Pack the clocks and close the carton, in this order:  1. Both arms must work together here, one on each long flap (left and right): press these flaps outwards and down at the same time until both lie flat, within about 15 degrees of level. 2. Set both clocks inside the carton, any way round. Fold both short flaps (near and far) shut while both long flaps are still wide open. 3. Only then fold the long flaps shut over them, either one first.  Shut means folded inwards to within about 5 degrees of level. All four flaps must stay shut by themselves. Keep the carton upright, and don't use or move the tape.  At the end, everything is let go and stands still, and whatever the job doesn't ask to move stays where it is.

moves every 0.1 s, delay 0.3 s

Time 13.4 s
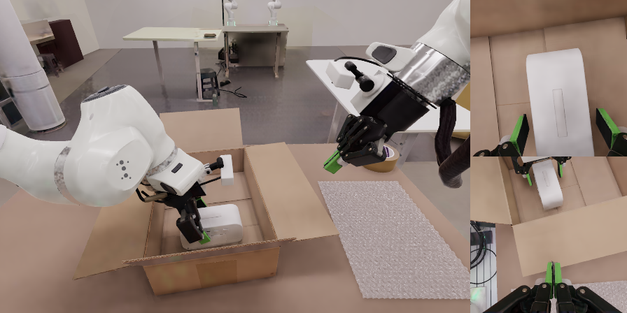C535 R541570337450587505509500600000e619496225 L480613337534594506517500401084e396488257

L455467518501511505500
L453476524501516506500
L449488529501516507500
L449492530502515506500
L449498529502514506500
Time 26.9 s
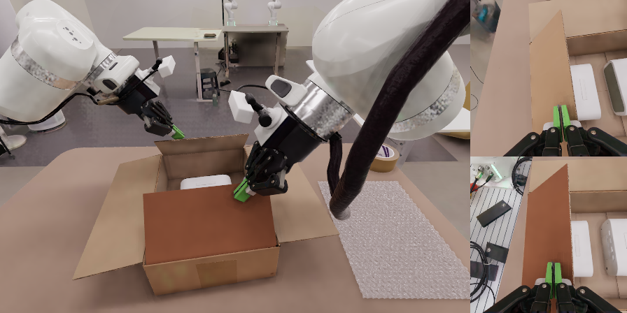C535 R498579327440579489483501599000e607490245 L462577377561579510517499401001e391489262

R498517504 L501520497
R499514503 L501516499
R499508502 L501507501
R499503502 L500503501
hold
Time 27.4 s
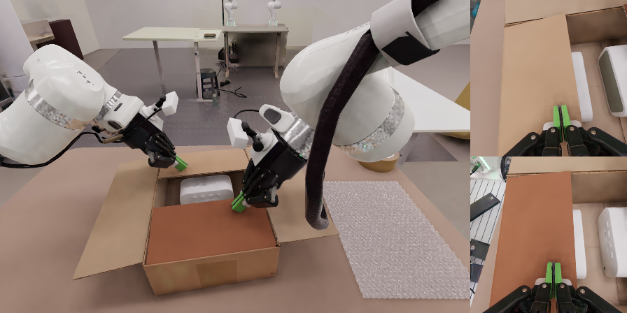C535 R497594334440579489483501599000e597489255 L463594368561579510517499401001e393489262

hold
hold
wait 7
R511488502 L488489498
R522476504 L477477496501500499500
R541469506 L456474490500501498500
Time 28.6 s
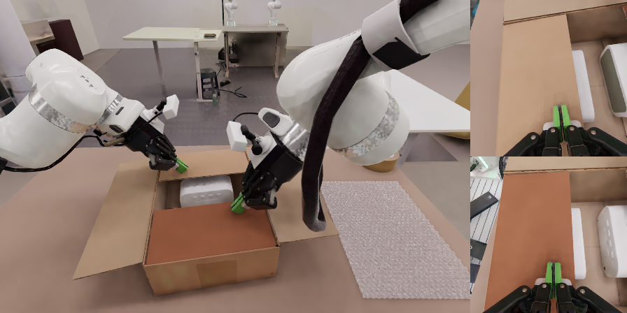C535 R497595334440579490483500599000e596489255 L463596369561579510517500401001e392489262

R553474507 L445482485499501498500
R559491510 L440499483500501498500
R558500512 L443505481
R558509514 L445513479500500499500
R557510515 L444514479
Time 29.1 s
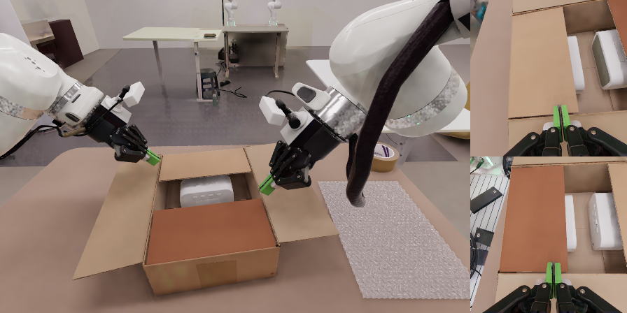C535 R514585339440579490484500599000e606490248 L445587365563577511517500401001e386487253

R553516518 L448521477500501498500
R549523522 L453526474500501497500
R523535525 L480534473500500497500
R498539525 L506537474500500497500
R481532518 L522530482
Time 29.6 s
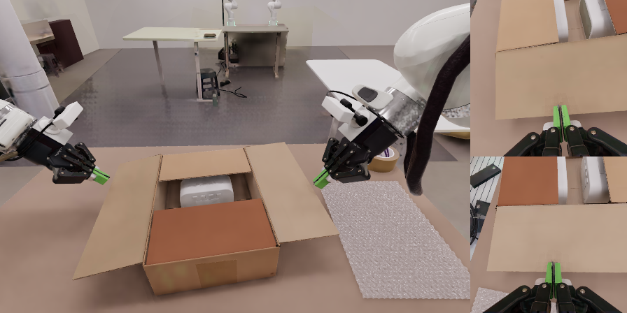C535 R544591348440579490484500599000e609491248 L416596355565575511517500401001e379487245

R482522512 L519520491
R491504504 L510505499
L503502499
hold
hold
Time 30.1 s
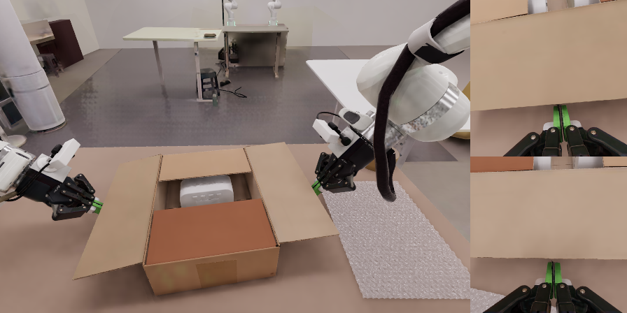C535 R543606357440580489483501599000e596490263 L419610346567573511517500401001e379487247

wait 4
R491502498 L509501501
R482503497 L518503502
R484488498 L514486503
R494472501 L502468503
R496454501 L499447502
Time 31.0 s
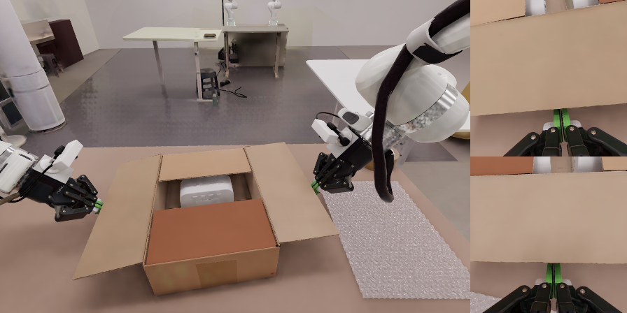C535 R541606356439579489483500599000e596490263 L421610346567573511516500401001e379487246

R491451498 L505444499
R478459497 L520450503
R471463496 L528454505
R463470494 L539463507
R460473494 L544469507
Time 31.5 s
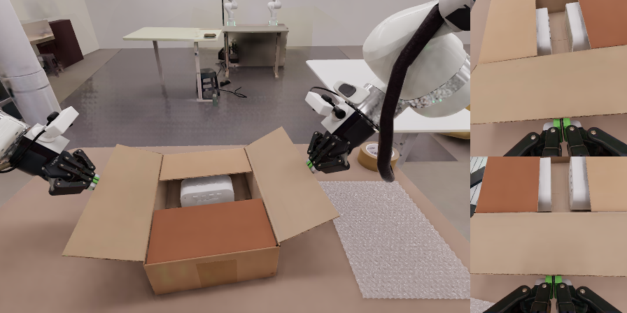C535 R534588356439579490483500599000e602490256 L425590347568573512517500401001e376487235

R455486494 L551484509
R453496495 L555496511
R453513495 L552518511
R455522495 L548528510
R460530496 L543534509
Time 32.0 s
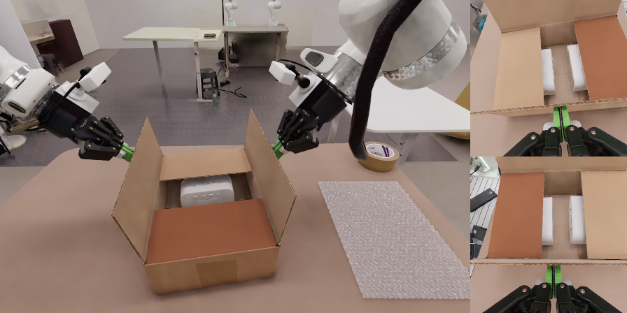C535 R514575352439579489483500599000e601489255 L447574350567573511516500401001e378487234

R462533496 L544532509
R471531497 L532528507
R477526498 L520525504
R486516500 L507515502
R491512501 L505509501
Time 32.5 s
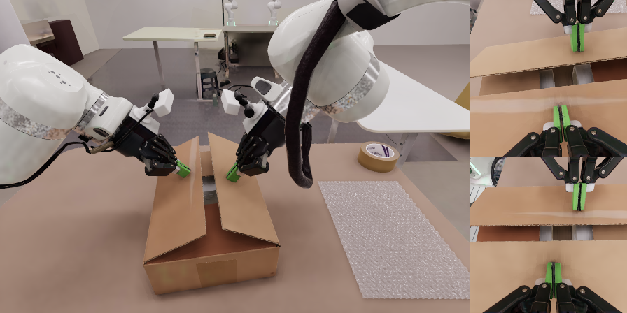C535 R492588348440579489483501599000e589490261 L470588354567574511516499401001e387487250

R496506501 L503503501
R498503501 L502502501
L502500501
L502501501
L502501501
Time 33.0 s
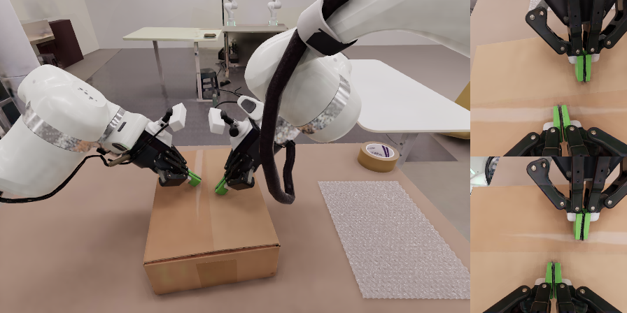C535 R487595347440579489483500599000e582491264 L474595355567573511517499401001e391487256

hold
hold
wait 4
R508487502500500500540 L491486499500500499540
R517474503500500500540 L483473498500500499540
R530457503499500500540 L470458494500500500540
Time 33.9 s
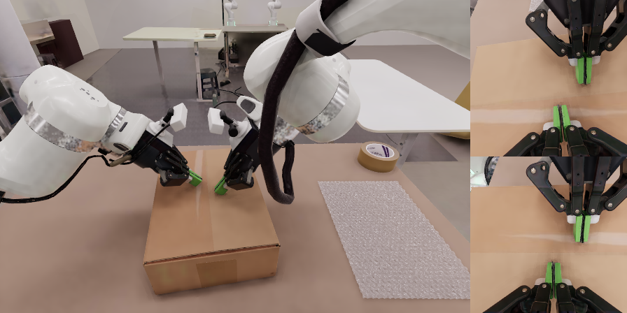C535 R487595347440579490483500599000e583491264 L474595355567573511517500401001e391487255

R537453503499499500540 L465455491500500501540
R537457504500499500540 L465456492499501501540
R533461504500500499540 L467460493499501500540
R524471502499500499540 L474471495499500501540
R518478500499500499539 L482479495499500501533
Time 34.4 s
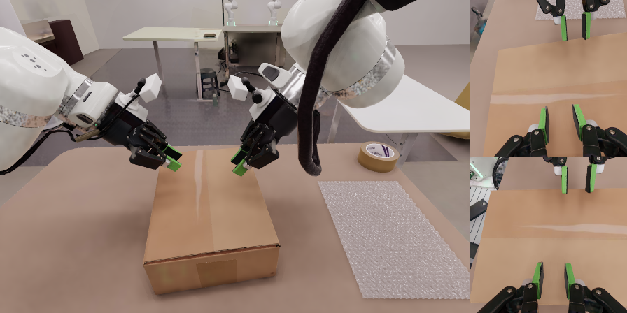C535 R499578350439578490483500599033e593489259 L463577354568572513517501402037e383486244

R509492500500500499531 L492492496499500501524
R504498499500500499523 L496498499499500500515
R501501498499500500514 L499502498500500500505
R501500498500500500506
hold
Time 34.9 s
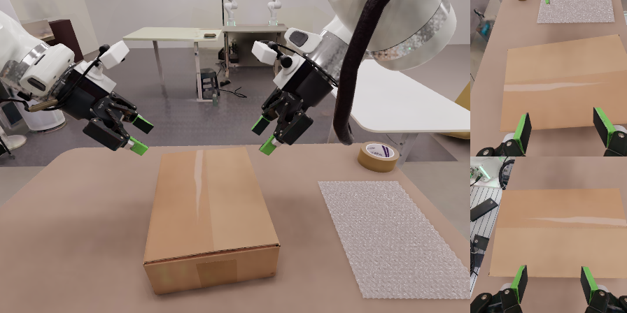C535 R508566352439579490483500599074e600489254 L453565353568573512517500401082e378487234

hold
hold
hold
hold
hold
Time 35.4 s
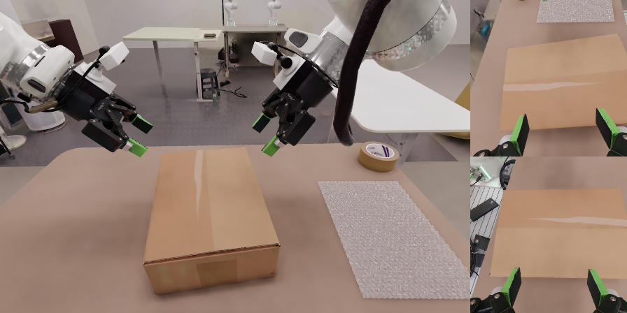C535 R508566352439579490483500599085e601489254 L453566352568573512517500401084e378487234

hold
hold
hold
hold
hold
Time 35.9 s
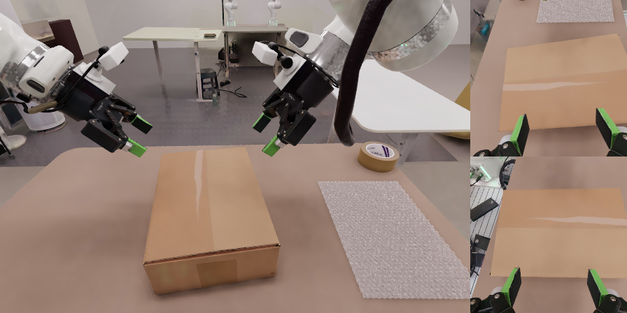C535 R508566352439579490483500599085e601489254 L453566352568573512517500401084e378487234

hold
hold
hold
hold
hold
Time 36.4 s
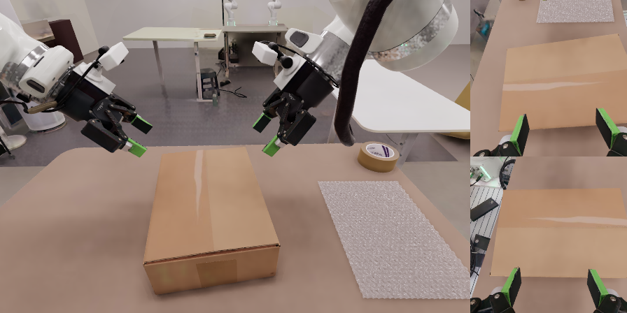C535 R508566352439579490483500599085e601489254 L453566352568572512517500401084e378487234

hold
hold
hold
hold
hold
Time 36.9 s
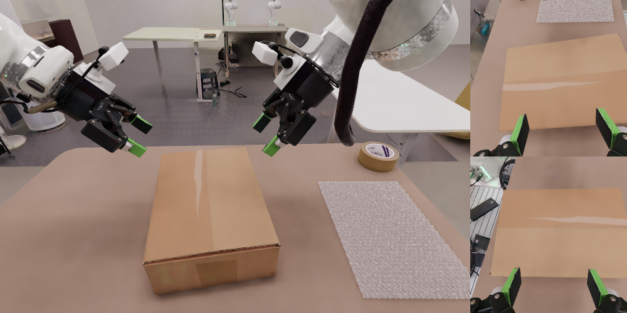C535 R508566352439579490483500599085e601489254 L453566352568573512517500401084e378487234

done
